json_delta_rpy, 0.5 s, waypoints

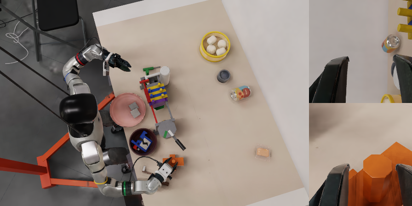R 345 -238 72, 77 54 -35, 57 -82 0, 32. L 232 217 245, 74 -67 -9, -18 -7 -98, 31. Camera 224 -340 1413, 7 29 -95, 97 -24 0

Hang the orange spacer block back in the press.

{"right": {"position": {"x": 1.5, "y": 1.8, "z": -1.4}, "rotation": {"roll": -0.1, "pitch": -0.1, "yaw": -0.1}, "grip": 0.38}, "left": {"position": {"x": 0.0, "y": 0.1, "z": 0.1}}}
